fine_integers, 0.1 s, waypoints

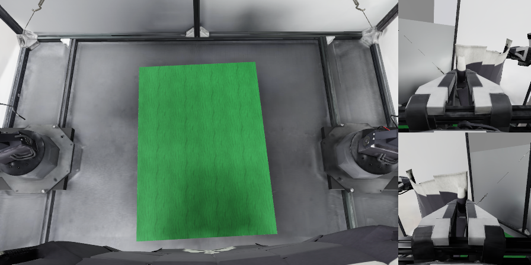R -187 -204 558, 58 79 17, 81 -57 -13, 11. L -203 159 557, 59 -79 18, -81 -58 12, 12. Camera -156 -7 799, 29 0 -96, 0 -100 0
-18690,-20370,55837,-15082,-6390,-16704,1123,-20281,15888,55748,15045,-6342,16907,1150

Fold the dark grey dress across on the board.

-24002,-20832,56369,-14886,-6362,-16630,0,-25498,15732,56279,14208,-7109,16428,0
